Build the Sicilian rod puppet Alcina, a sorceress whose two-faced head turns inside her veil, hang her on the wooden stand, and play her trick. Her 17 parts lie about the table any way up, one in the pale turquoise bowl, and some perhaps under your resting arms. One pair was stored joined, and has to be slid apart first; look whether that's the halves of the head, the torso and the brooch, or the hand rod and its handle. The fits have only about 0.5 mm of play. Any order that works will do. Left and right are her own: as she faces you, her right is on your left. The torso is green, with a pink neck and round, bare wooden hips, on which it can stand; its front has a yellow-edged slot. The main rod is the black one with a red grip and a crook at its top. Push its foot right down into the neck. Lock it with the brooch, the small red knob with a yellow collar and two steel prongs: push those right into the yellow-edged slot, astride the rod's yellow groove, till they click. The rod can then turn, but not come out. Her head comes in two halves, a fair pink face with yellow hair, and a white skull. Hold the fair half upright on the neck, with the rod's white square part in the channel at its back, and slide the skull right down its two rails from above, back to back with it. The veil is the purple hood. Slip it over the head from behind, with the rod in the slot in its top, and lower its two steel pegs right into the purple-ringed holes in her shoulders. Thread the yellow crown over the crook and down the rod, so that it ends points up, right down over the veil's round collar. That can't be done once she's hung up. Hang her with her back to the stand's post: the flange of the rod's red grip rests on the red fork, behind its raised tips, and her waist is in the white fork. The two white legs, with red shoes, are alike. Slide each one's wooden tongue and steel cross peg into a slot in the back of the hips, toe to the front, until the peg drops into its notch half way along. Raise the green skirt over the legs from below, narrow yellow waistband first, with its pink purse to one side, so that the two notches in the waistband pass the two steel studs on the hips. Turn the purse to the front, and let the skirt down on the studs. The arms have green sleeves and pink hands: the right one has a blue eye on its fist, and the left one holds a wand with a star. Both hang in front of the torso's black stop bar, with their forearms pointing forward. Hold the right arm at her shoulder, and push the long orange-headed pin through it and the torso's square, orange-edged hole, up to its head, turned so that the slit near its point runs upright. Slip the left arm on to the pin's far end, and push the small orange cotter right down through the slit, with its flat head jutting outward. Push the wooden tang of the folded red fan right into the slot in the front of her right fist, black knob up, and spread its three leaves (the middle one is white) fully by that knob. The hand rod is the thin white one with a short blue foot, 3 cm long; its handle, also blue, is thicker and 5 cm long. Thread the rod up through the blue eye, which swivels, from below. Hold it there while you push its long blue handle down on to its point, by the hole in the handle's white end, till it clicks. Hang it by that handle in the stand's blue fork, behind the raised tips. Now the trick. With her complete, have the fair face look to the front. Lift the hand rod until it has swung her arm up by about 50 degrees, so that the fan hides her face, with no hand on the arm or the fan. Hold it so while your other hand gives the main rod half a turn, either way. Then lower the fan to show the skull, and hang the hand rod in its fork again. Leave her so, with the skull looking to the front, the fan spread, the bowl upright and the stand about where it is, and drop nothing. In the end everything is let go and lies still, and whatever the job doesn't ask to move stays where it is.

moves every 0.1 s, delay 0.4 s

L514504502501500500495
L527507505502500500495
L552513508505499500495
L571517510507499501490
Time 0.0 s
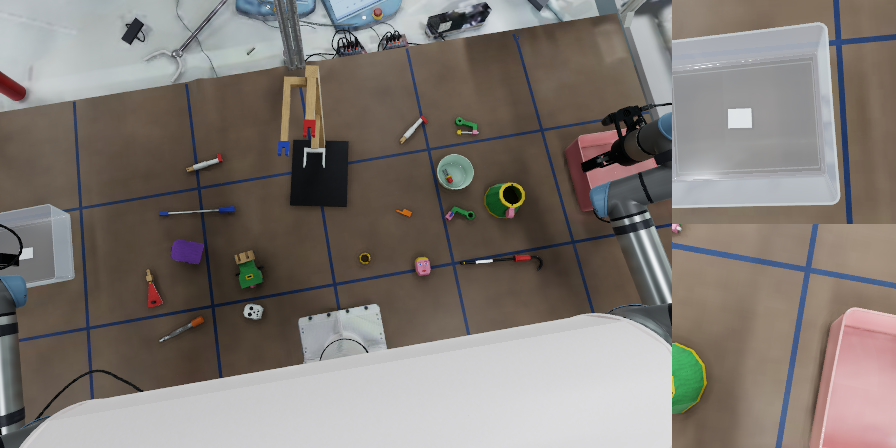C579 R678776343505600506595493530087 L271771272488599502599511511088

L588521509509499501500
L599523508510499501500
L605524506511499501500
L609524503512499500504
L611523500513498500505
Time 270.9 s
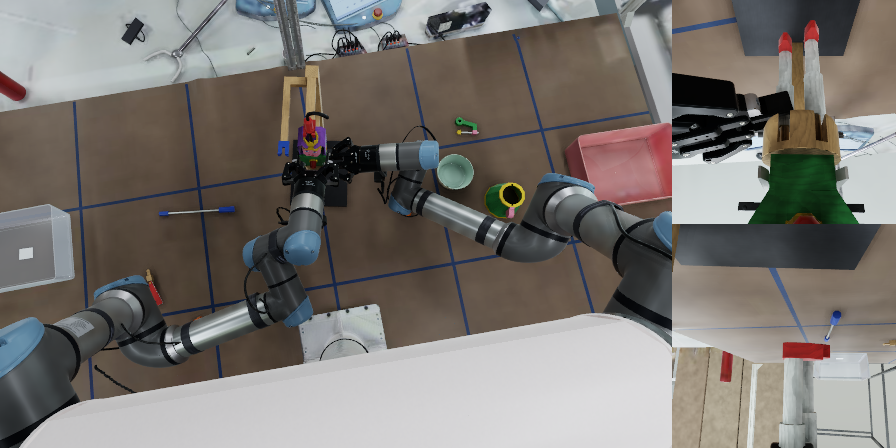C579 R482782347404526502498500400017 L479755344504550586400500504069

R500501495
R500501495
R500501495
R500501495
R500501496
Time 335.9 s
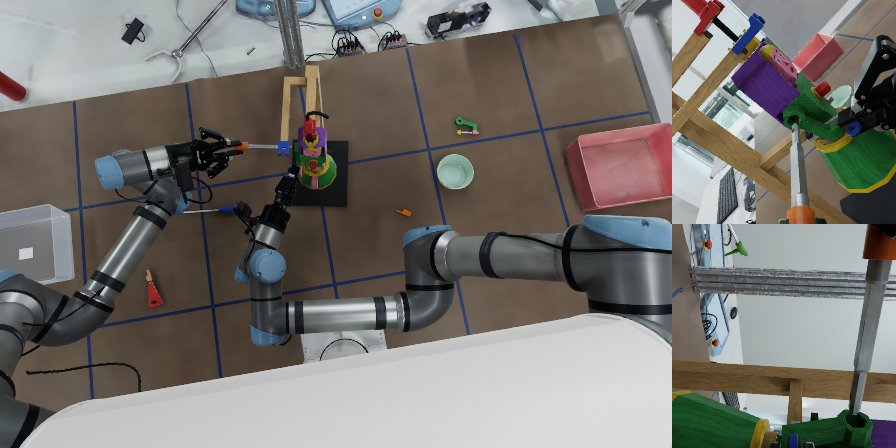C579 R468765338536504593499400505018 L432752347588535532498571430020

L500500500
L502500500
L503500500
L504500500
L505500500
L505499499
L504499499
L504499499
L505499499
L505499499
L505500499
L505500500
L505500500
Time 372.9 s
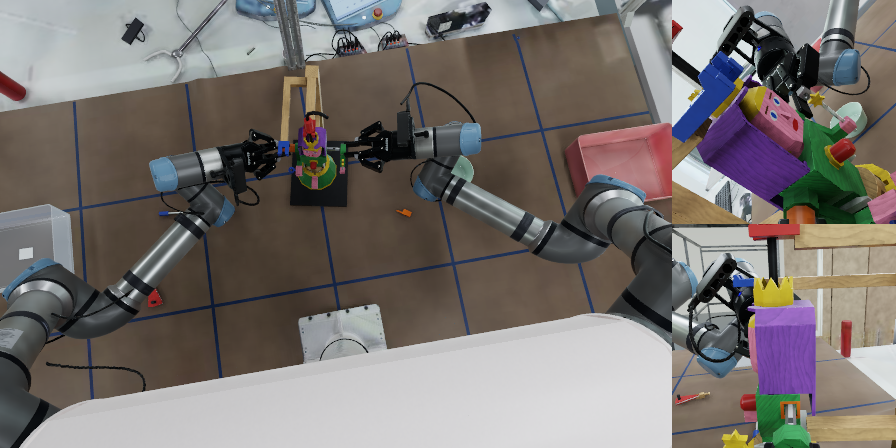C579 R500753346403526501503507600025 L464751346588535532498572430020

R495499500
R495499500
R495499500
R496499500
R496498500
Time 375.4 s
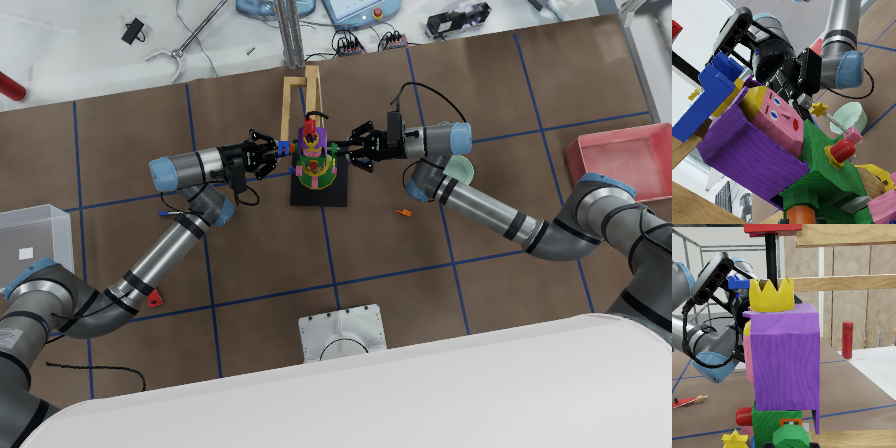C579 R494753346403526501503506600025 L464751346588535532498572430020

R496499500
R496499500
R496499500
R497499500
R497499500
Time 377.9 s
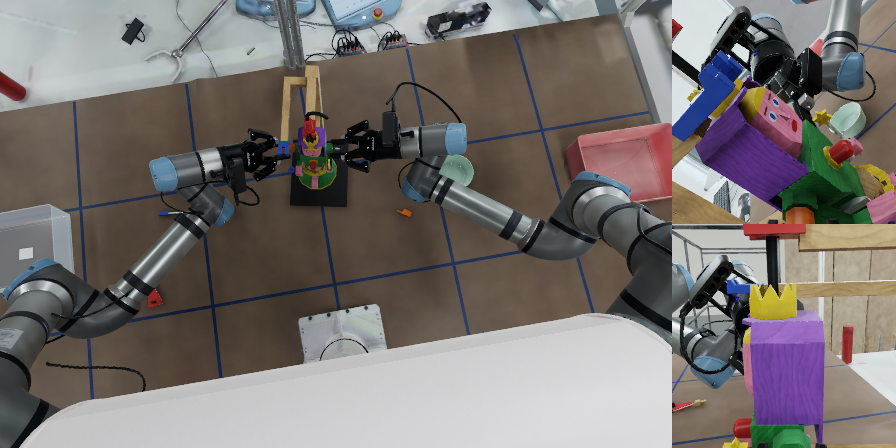C579 R491752346403525502503505600034 L463752346588535532497571430035

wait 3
R508498500 L493497496
R515495500 L486495493
R529491500 L473490488
R540484500 L463486485
R534485500 L468488487
R525488499 L476491490
R515491499 L486495494
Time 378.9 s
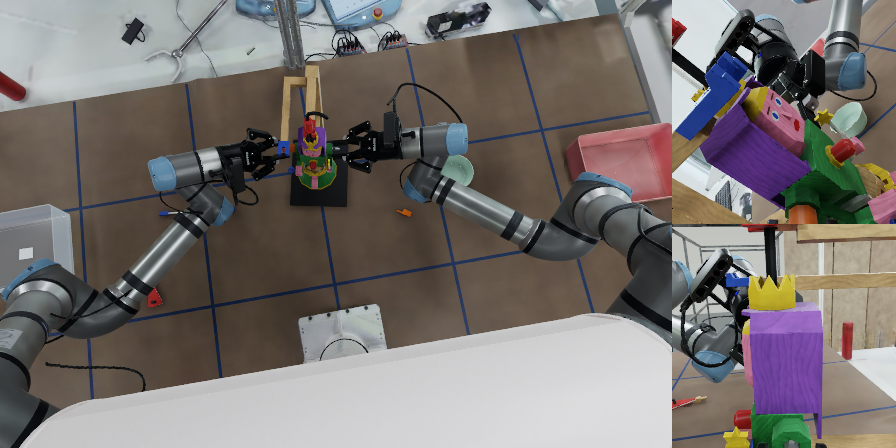C579 R493754346403526501503506600034 L462751346588535532498571430034

R507493499 L492498496
R503494500 L497500498
R501495500
R501496500 L502501500
R500497500 L503501501
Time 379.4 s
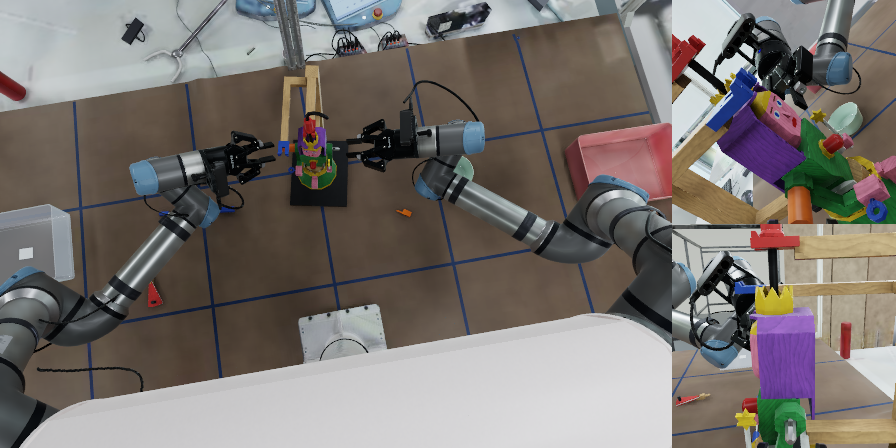C579 R502751346403526501503506600034 L454748343588535532498571430034

L503501501
L503501501
L503501501
L502501501
hold
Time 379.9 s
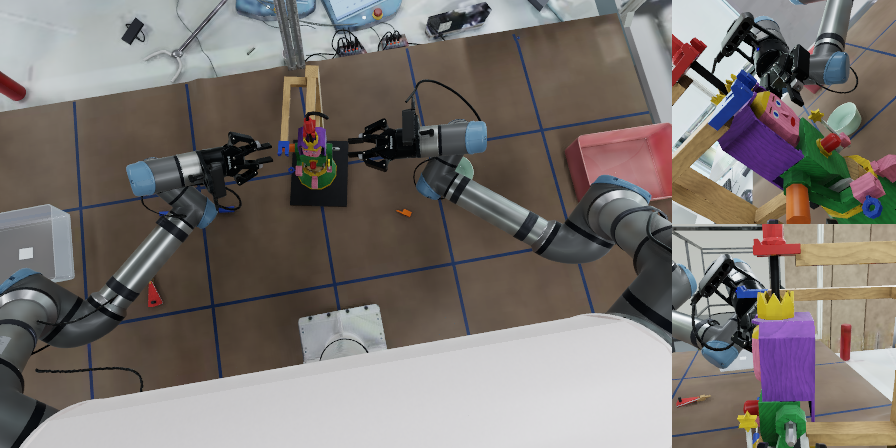C579 R503750346403525501503506600034 L453747342588535532498571430034

hold
hold
hold
R503508499498503495500
R507515497497505490500
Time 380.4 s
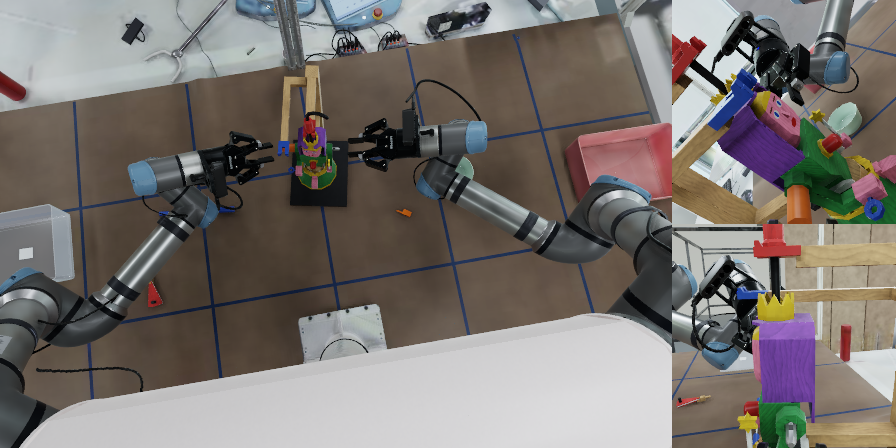C579 R503750346403525501503506600034 L454748343588535532498571430034

R513526494495509482500
R518536491493512475500
R525545488492514469500
R531550486491514465500
R540555482490514462500
R546557478490513461500
R554559474490511460500
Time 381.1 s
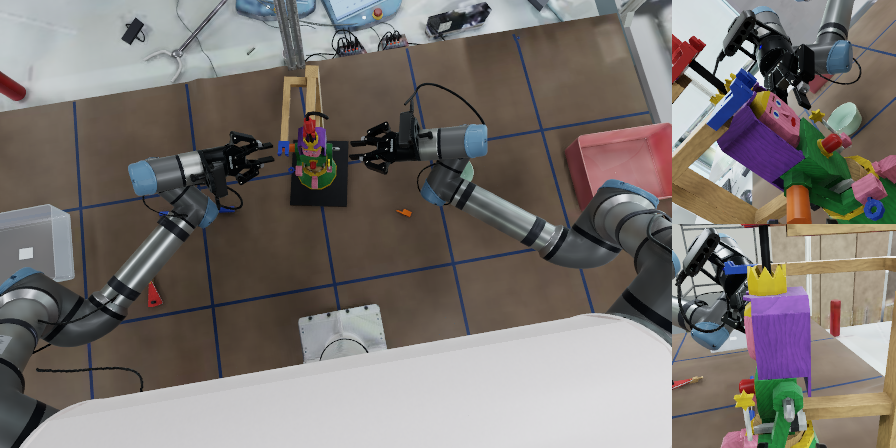C579 R504754346406534506509508599034 L454748342588535532497571430034

R560561470490510460500
R567563466490509459500
R571565463490507459500
R574567460490506460500
R576567459490505460500
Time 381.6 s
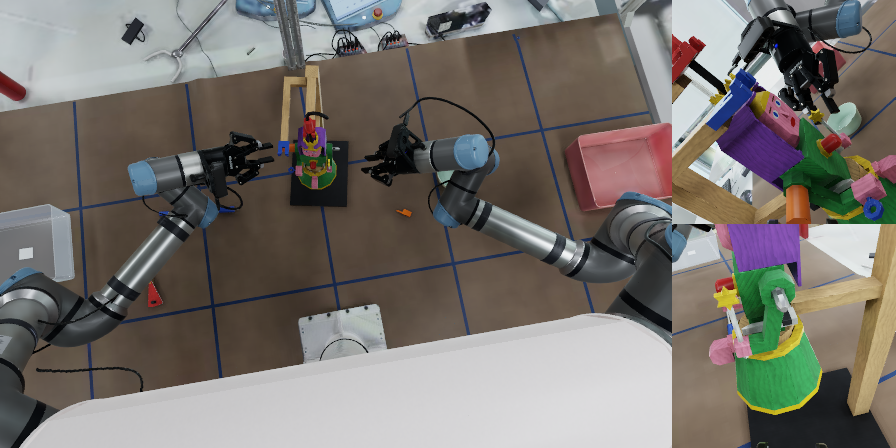C579 R516771341430570513529510595034 L454748342588535532497571430034

R575568459490504461500
R574569459490503462500
R558566467492502468500
R543564475493501475500
R527547484495500483500
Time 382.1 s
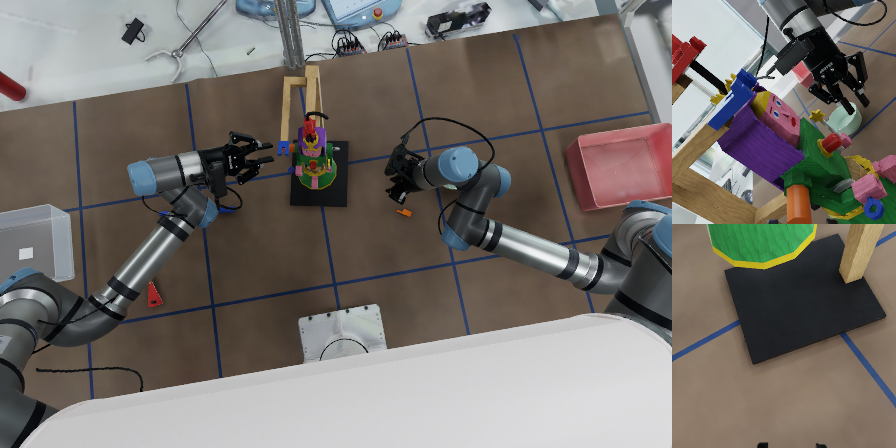C579 R537791330467594509540506592034 L453748342588535532498571430034

R516533491497500490500
R509519495498500494500
R505510497499500497500
R503506499
R502504499
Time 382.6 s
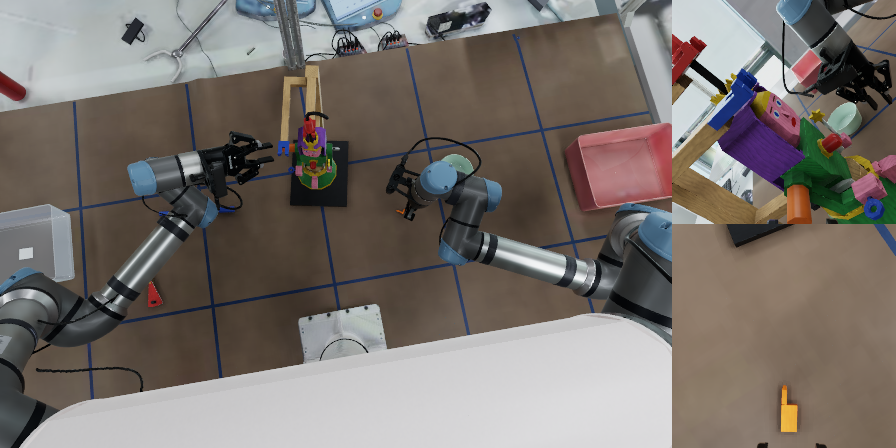C579 R552810321496600501543500590034 L453747342588535532498571430034

R501502499
hold
hold
hold
hold
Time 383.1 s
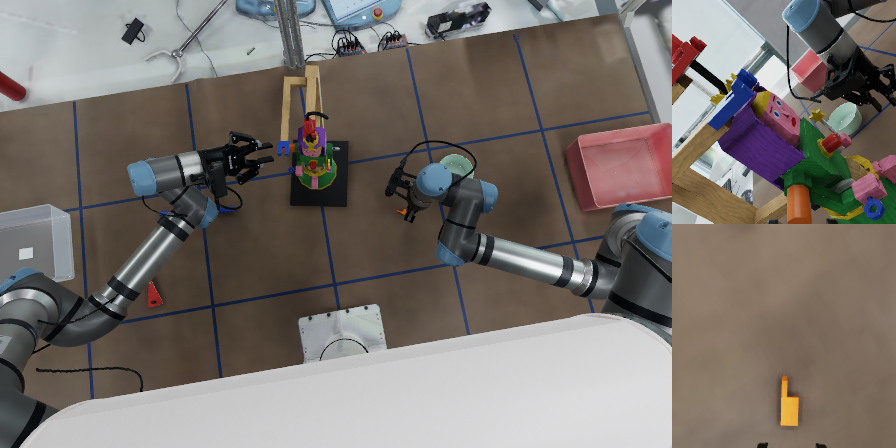C579 R554813320500600500543500590034 L453747342588535532498571430034

R499505501
R497511502
R496517502
R495521502
R495523502
R496518502
R496518502500500501500
R496517502
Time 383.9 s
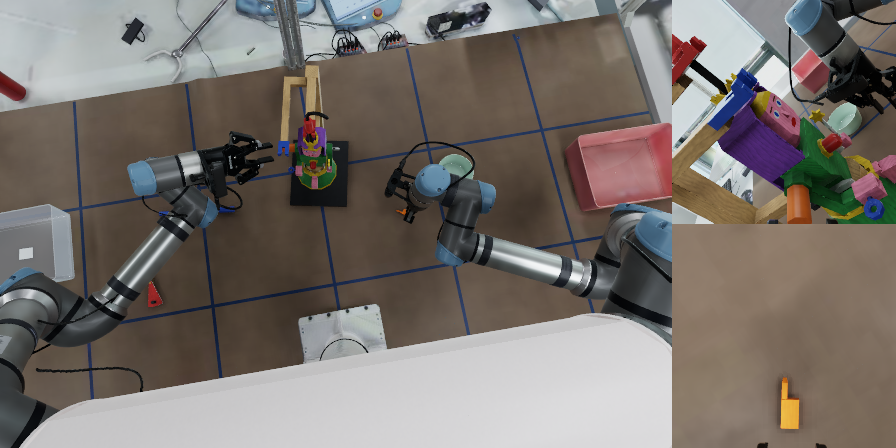C579 R554816320500600500542500591034 L453747342588535532498571430034

R496517502
R497517502
R497516502
R497514501501500501500
R497511501
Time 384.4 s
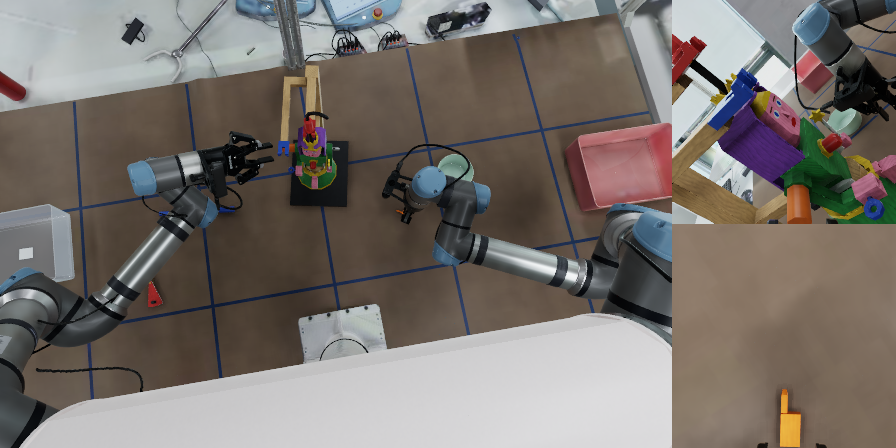C579 R553821321500600500542500591034 L453747342588535532498571430034

R498510501
R499509501
R499509501
R499509500
R499508500
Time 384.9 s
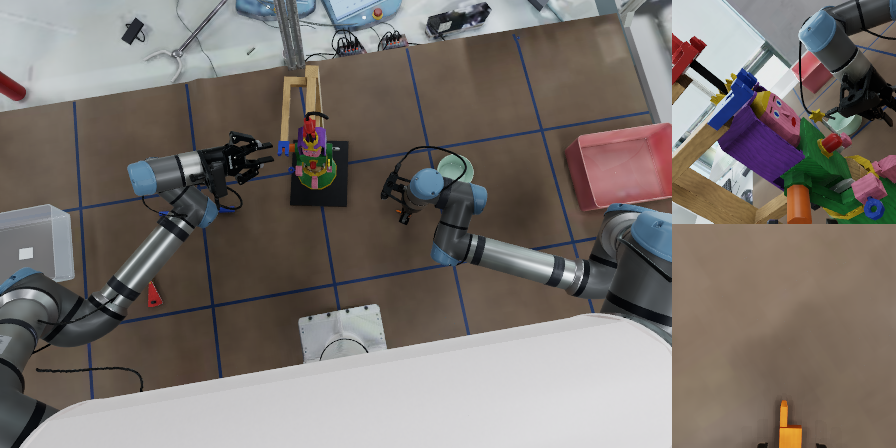C579 R552826321499600500542500591034 L453747342588535532498571430034

R499508500
R499507500
R499506500
R499506500
R499505500
